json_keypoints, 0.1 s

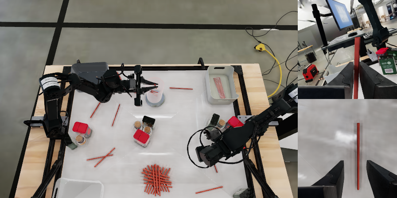R -113 -265 56, 1 5 -100, 21 -98 -4, 25. L 155 -11 203, -3 -99 10, -94 -1 -34, 5. Camera -305 13 1049, 42 0 -91, 0 -100 -1
{"right": {"points": [-114.4, -270.6, 176.2, -118.0, -243.2, 57.3, -108.4, -287.1, 55.4]}, "left": {"points": [158.4, 108.3, 190.8, 142.9, -11.2, 198.3, 166.8, -11.0, 206.9]}}

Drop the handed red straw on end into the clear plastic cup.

{"right": {"points": [-116.6, -270.5, 160.9, -120.0, -246.8, 41.0, -109.3, -292.0, 40.8]}, "left": {"points": [171.5, 110.2, 183.6, 158.4, -9.0, 194.4, 177.7, -9.0, 199.5]}}
